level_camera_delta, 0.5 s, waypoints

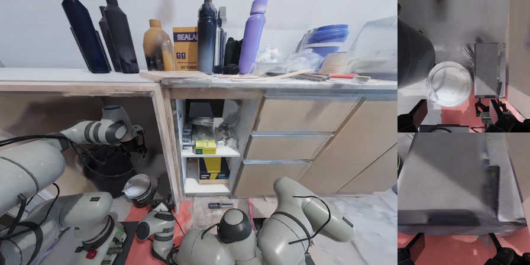R -261 949 399, -2 80 60, 100 0 3, 88. L -388 520 517, -1 99 14, 100 1 4, 88. Camera 949, 1 54 84, 100 -2 0

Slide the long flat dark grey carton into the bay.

R499496519501500500500 L500500501501501499500
